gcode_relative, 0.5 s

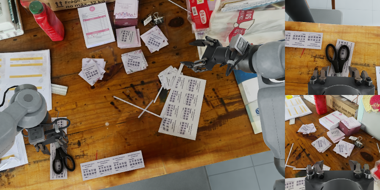R 522 -200 119, 43 56 -71, 79 -61 0, 69. L 318 266 32, -34 -2 -94, -8 100 1, 54. Camera 168 20 1200, 23 -5 -97, -21 -98 0

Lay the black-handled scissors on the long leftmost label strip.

T1 G91 G1 X0.0 Y0.0 Z0.0 A0.0 B0.0 C0.0 S68.4
T2 G91 G1 X-7.6 Y-10.0 Z64.8 A-0.1 B0.0 C0.1 S54.6
